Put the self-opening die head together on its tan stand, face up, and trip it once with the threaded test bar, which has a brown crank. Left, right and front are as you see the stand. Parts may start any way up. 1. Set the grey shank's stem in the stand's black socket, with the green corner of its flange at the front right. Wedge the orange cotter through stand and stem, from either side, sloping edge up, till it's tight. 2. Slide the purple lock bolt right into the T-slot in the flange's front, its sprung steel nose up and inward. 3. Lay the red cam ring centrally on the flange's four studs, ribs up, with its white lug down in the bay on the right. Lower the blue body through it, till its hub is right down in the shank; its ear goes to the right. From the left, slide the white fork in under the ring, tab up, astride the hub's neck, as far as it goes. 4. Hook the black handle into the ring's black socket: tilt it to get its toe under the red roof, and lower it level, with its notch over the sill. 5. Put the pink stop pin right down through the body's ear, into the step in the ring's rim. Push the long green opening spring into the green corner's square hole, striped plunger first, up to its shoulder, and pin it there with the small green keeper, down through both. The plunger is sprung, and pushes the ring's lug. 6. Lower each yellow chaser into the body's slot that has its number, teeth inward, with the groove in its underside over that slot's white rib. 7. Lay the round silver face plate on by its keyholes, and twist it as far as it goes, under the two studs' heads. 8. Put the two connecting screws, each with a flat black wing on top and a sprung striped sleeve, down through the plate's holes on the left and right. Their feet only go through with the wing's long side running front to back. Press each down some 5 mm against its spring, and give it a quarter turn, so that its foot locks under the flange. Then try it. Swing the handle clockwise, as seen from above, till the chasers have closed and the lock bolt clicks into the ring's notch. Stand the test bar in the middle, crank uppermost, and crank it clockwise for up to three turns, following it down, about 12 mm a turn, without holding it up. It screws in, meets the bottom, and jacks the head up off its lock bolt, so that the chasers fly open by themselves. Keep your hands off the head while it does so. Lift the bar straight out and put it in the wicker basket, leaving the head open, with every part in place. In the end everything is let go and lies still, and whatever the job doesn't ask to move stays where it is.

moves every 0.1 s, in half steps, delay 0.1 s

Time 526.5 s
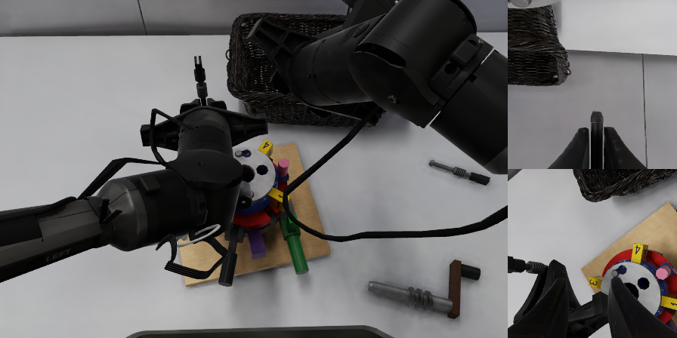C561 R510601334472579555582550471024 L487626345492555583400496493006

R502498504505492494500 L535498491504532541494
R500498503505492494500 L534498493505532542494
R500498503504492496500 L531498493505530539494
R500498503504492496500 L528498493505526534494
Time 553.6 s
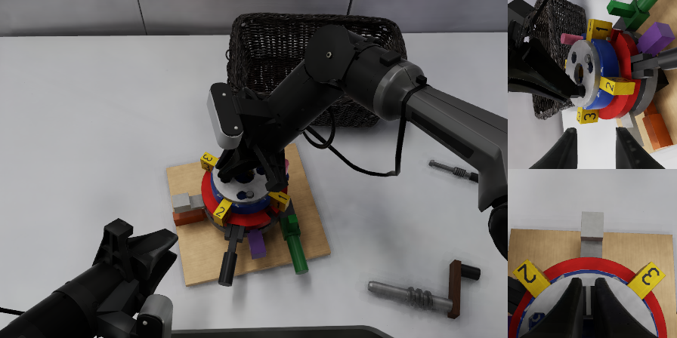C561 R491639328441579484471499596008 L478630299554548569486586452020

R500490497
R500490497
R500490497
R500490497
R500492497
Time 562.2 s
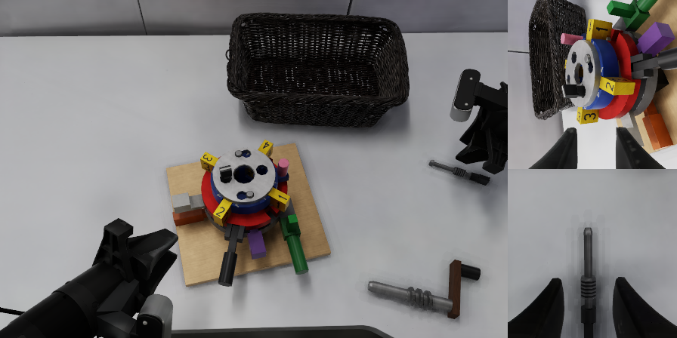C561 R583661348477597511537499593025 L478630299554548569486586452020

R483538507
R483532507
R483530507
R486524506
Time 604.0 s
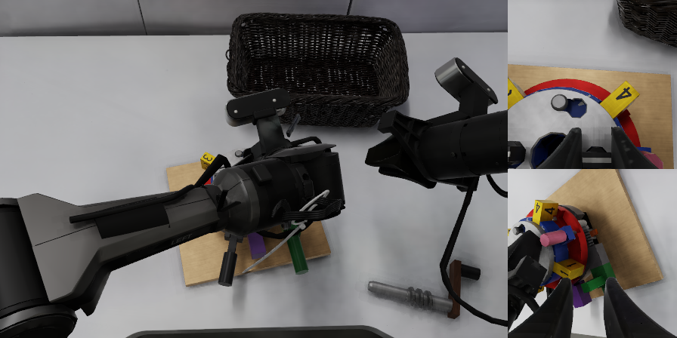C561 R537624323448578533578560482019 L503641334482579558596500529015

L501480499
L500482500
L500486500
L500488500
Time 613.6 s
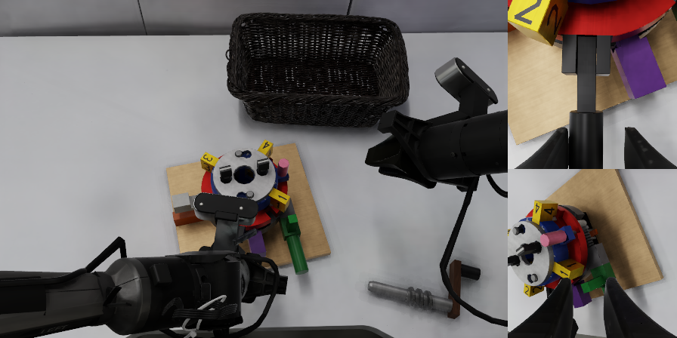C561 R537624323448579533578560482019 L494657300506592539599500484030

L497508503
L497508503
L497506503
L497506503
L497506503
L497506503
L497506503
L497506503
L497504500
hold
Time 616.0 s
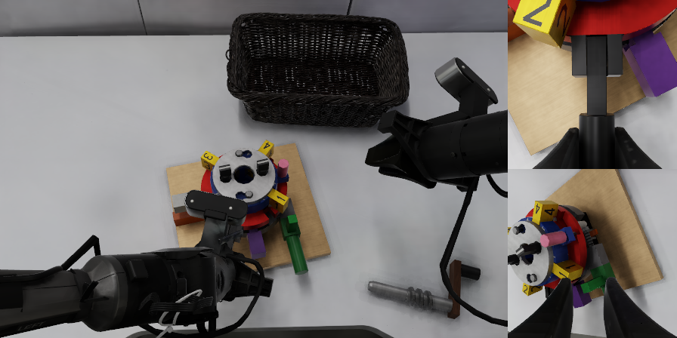C561 R537624323448579533578560482019 L490659302512592538596499472017

L471498509500524503490
L472498510500524503490
L472498510500522503490
L474498511500520503490
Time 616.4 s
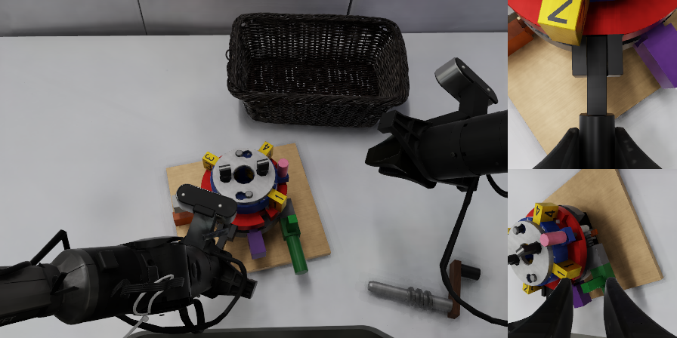C561 R537624323448579533578560482019 L487658303517592536592499460017

L475498510502520504490
L476498511502518504490
L476498511500518503490
L478498510500518503490
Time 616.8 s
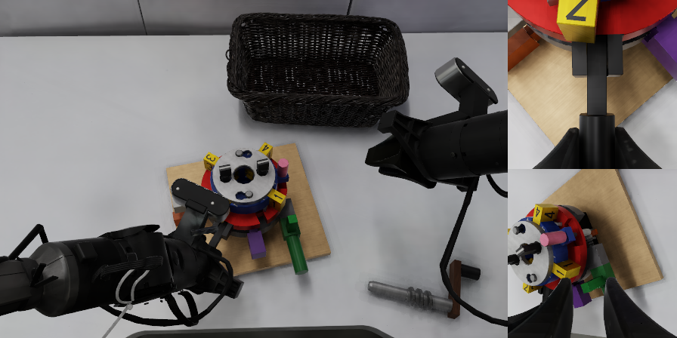C561 R537624323448579533578560482019 L484658304520592534587499451017

L479498511500516503490
L479498511501516501490
L479498511501516501490
L481498512501516501490
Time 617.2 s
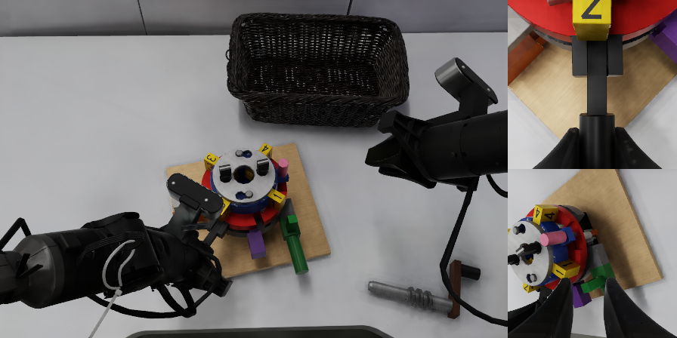C561 R537624323448579533578560482019 L482659305523592532583499444017

L482498511500514503490
L482498511501514501490
L482498511501514501490
L484498512501514501490
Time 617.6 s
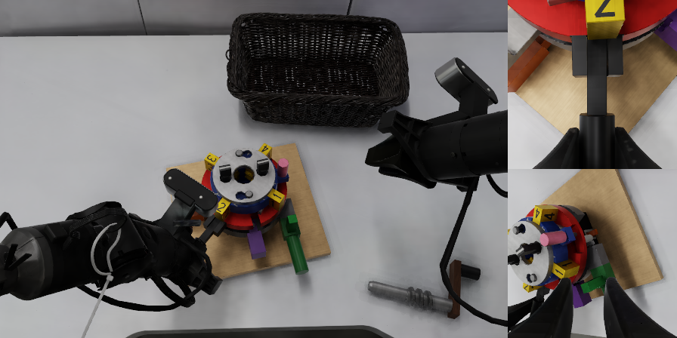C561 R537624323448579533578560482019 L480659306525592530579499438017

L484498512501514501490
L484498512501514501490
L484498512501514501490
L484498512501512501490
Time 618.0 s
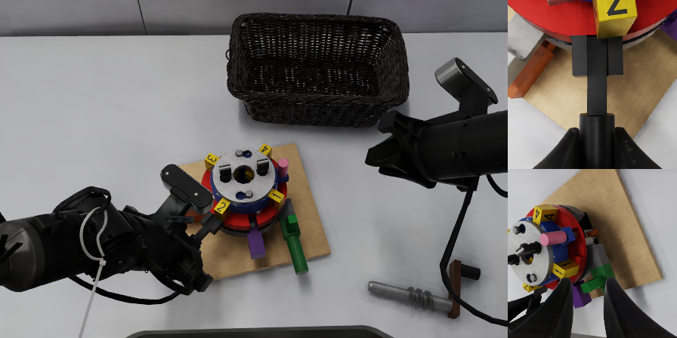C561 R537624323448579533578560482019 L479659308527592528574499432017

L486498512501510501490
L489498509501510501490
L490498508501506501490
L492498506
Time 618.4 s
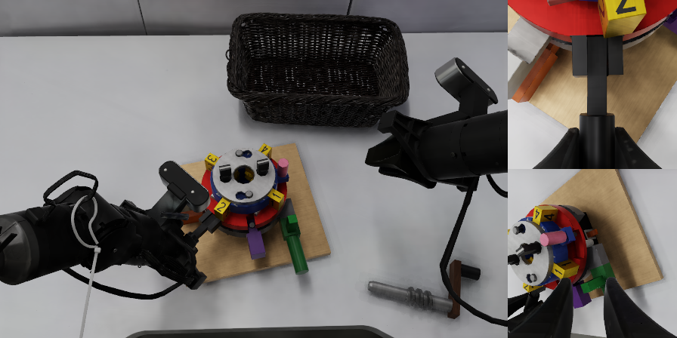C561 R537624323448579533578560482019 L478659308528592527572498430017

L493498505
L496498502503500503490
L499498501
L500498500501496501490
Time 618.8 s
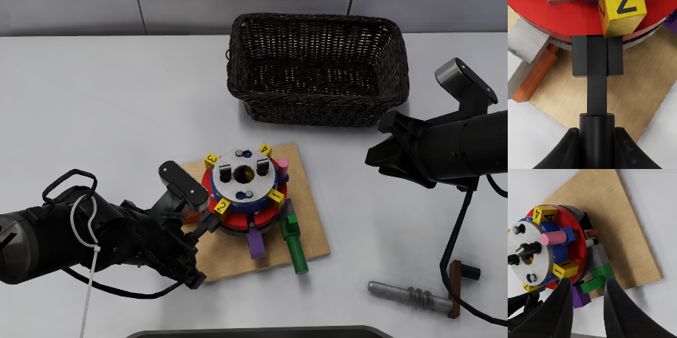C561 R537624323448579533578560482019 L478659308528592527572499431017

L501498499501496501490
L503498497501494501490
L503498497501492501490
L504498496500492500490
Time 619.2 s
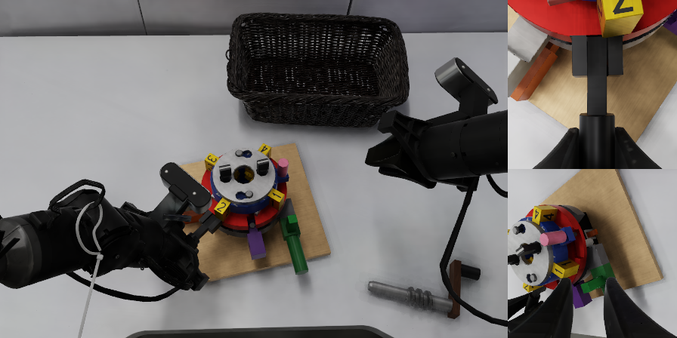C561 R537624323448579533578560482019 L479659308526592529574500432017

L503498497500492500490
L503498497500492500490
L503498497500492500490
L503498497500492500490
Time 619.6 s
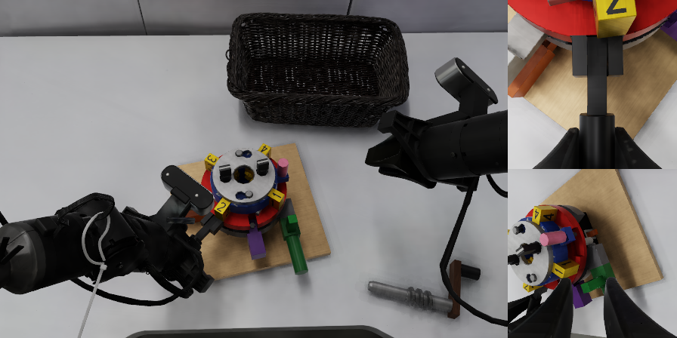C561 R537624323448579533578560482019 L480658307525592530577500436017

L504498496500492500490
L504498496499492501490
L504498496499490501490
L504498496499490501490
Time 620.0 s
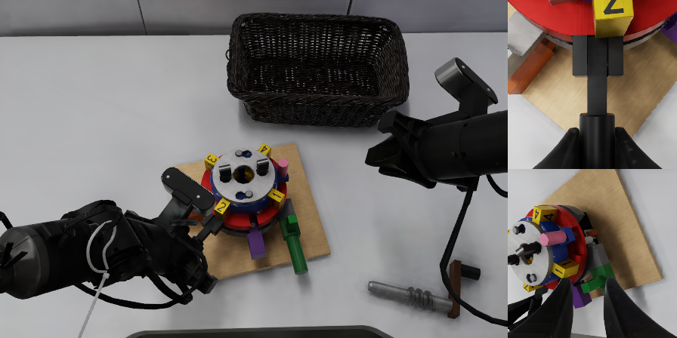C561 R537624323448579533578560482019 L480659307524592531579500439017

L504498496499490501490
L506498497499492501490
L504498498500494500490
L503498497
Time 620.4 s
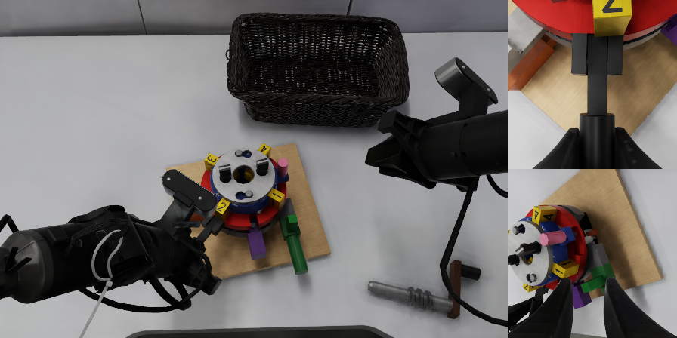C561 R537624323448579533578560482019 L480658306522592532581501441017

hold
hold
hold
hold
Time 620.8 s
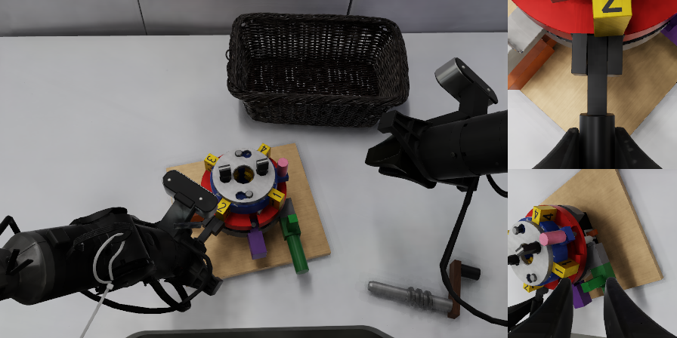C561 R537624323448579533578560482019 L480658306522592532581501442017

R512518492494502495507 L501498499499498499527
R525536485489502488507 L500498500497498500527
R541556475485502481500 L500490497497498500522
R551566468482500475500 L498480496
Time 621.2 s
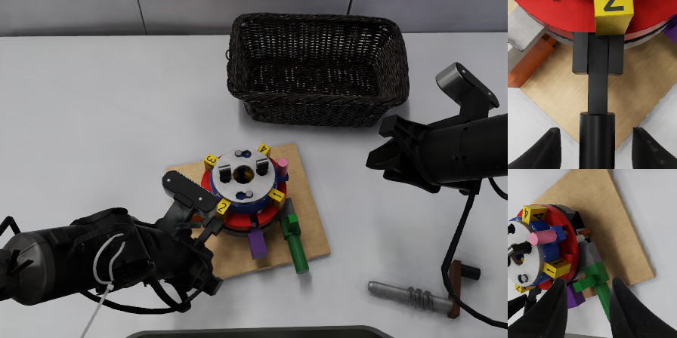C561 R540628322452582531581555480026 L480659306521592532582501443042

R549564466483500477500 L500476494
R550562462482500475500 L501462493503504497500
R553562459480500477500 L502452491503506497500
R556562456479500476500 L501448490504506498500
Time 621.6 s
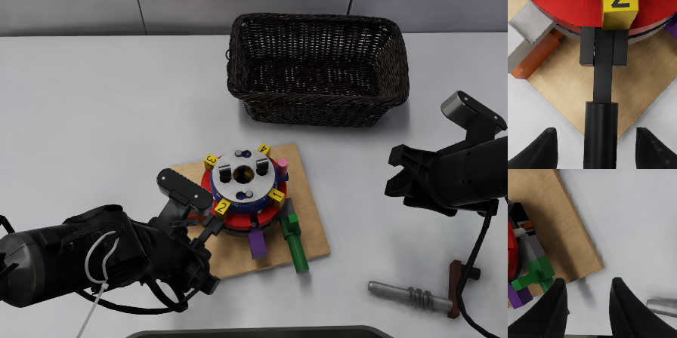C561 R548638317463590524587542476026 L479654305521592532583501444043

R557562452477498474500 L510434498507508498500
R560560449479498473500 L520422505511512497500
R560558449479498473500 L526414513512514495500
R557552449479498476500 L528410514515514495500
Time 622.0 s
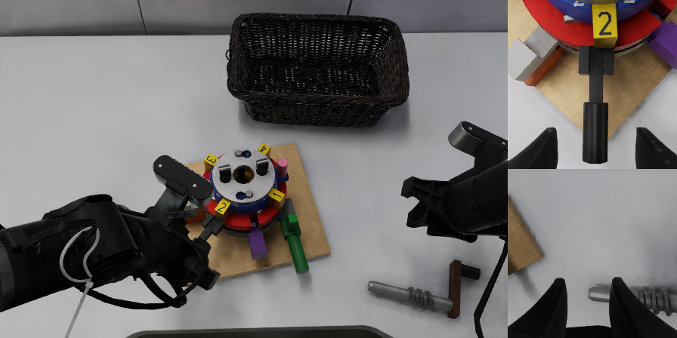C561 R558647310476596515593527474026 L481644306523591535581502441043

R553546451480498477500 L528408514517514496500
R553542451479498478500 L529406513517514496500
R538530461482498484500 L520432510513512498500
R534524466485498487500 L516430509513512498500
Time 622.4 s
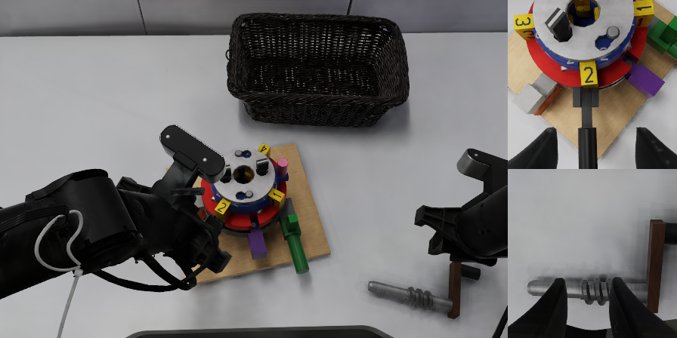C561 R566654303488599506596514474026 L486630308528587541578504438043

R532522464486498485500 L515424508515512498500
R536526460485498484500 L517408508517514496500
R528520469487500488500 L513428506515512498500
R525516472488500489500 L509426505515510498500
